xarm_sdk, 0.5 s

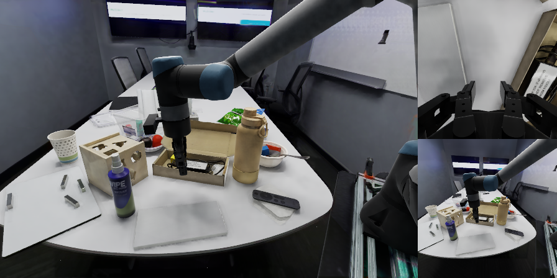R 535 185 109, -9 -6 -99, 65 -76 -1, 36. Camera 187 565 446, 51 -75 -43, -82 -57 3
arm.set_servo_cartesian([534.9, 185.0, 109.0, -179.4, 6.1, 40.8])
arm.set_gripper_position(363)

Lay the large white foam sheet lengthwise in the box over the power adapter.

arm.set_servo_cartesian([534.7, 215.6, 107.4, -179.9, 4.4, 47.0])
arm.set_gripper_position(360)
